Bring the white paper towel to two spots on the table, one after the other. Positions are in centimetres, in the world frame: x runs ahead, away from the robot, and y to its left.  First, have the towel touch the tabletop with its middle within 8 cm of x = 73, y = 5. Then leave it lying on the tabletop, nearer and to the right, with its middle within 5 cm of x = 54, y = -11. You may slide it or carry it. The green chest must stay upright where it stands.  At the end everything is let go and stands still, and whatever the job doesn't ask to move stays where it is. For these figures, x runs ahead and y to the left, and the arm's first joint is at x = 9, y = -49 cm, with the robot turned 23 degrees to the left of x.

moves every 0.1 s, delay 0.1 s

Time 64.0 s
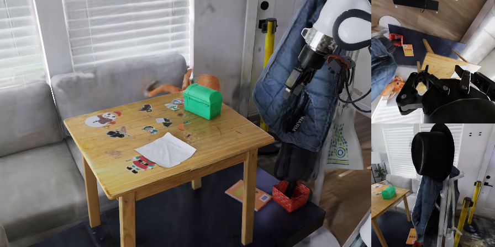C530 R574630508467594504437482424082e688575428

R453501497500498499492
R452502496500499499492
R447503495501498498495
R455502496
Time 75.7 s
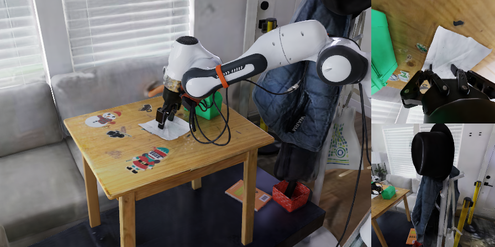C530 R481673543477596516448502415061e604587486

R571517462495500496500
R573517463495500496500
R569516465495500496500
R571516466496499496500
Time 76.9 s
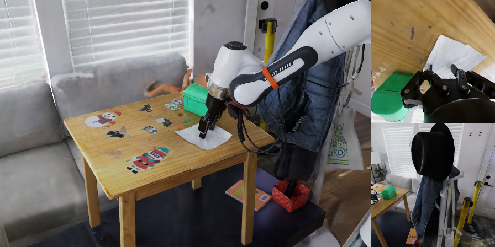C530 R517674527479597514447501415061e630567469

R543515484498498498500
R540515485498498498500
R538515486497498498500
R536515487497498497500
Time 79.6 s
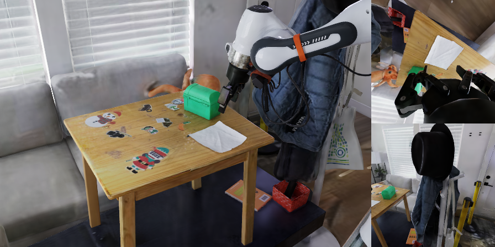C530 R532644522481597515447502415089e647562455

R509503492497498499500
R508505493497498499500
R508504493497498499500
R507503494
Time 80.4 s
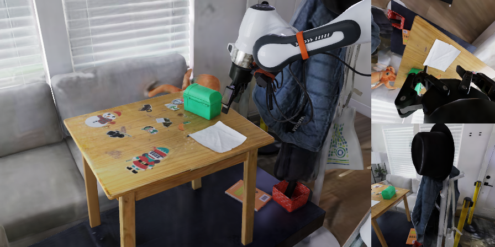C530 R534645520481598511449500414089e649562453

hold
hold
hold
hold
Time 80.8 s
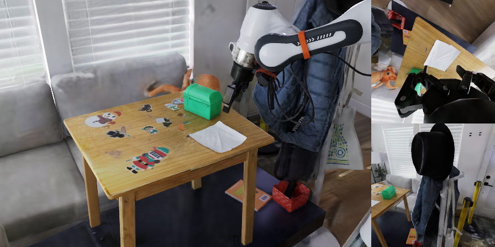C530 R534645520481598512449500414089e649562453

hold
hold
hold
hold
hold
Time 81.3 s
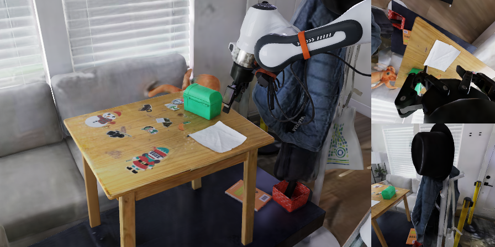C530 R534645520481598512449500414089e649562453

hold
hold
hold
hold
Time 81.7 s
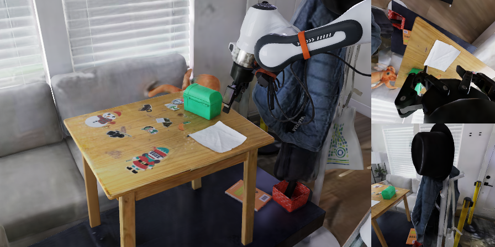C530 R534645520481598512449500414089e649562453

hold
hold
hold
hold
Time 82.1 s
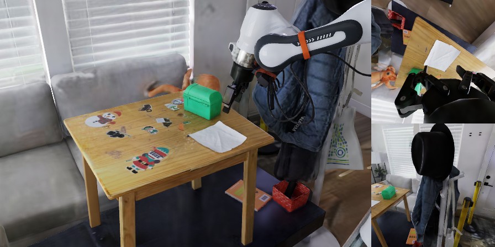C530 R534645520481598512449500414089e649562453

done
